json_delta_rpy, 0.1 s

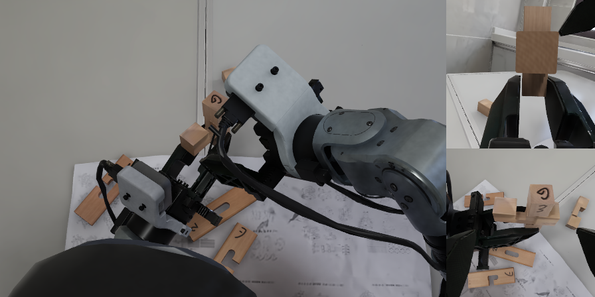R 298 -2 169, 28 64 -71, 85 -51 -11, 81. L 312 23 113, 87 -44 23, -48 -86 17, 19. Camera 72 -23 737, 34 5 -94, 16 -99 0

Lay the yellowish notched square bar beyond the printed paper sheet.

{"right": {"position": {"x": 1.0, "y": -0.4, "z": 0.9}, "rotation": {"roll": 0.0, "pitch": -0.3, "yaw": -0.1}, "grip": 1.00}, "left": {"position": {"x": -0.4, "y": 0.2, "z": 0.2}, "grip": 0.00}}
